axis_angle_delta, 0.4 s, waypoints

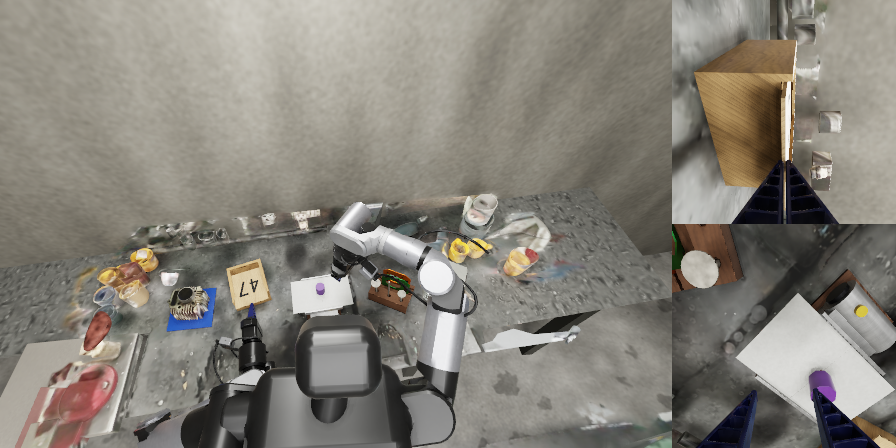R 426 -58 207, 0 0 -100, -79 62 0, 45. L 394 277 73, 97 20 -9, 9 3 100, 4. Camera -106 -21 1155, 62 -2 -78, -5 -100 -1

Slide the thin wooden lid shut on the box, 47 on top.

right position: 0.0 0.0 0.0; rotation: 0.09 0.70 0.71 0.1; gripper: 4.6
left position: -0.2 -0.3 -0.2; rotation: 0.02 0.42 -0.91 0.4; gripper: 0.0
